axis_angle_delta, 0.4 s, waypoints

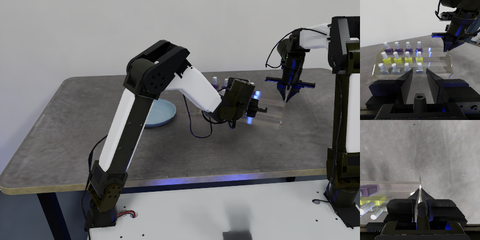R 417 -314 79, 17 -8 -98, -46 -89 0, 4. L 351 -132 106, 82 -43 -36, -47 -88 0, 34. Camera -478 156 581, 84 -7 -53, -9 -100 -1

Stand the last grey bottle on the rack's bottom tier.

right position: 0.0 0.0 0.1; rotation: 0.78 -0.56 0.27 0.2; gripper: 3.8
left position: -2.5 1.2 1.9; rotation: -0.36 0.79 0.50 0.5; gripper: 3.4
